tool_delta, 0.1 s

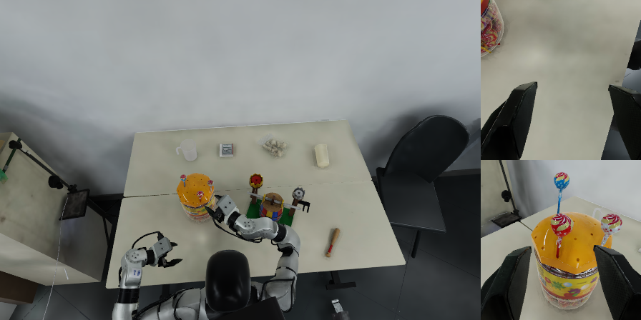R -102 880 421, -75 19 64, 65 0 76, 47. L -235 1023 282, 70 64 32, 43 -1 -90, 56. Camera 1159, 0 82 57, 100 0 0

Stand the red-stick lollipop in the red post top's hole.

R501500502500500500499 L500500500500500500501
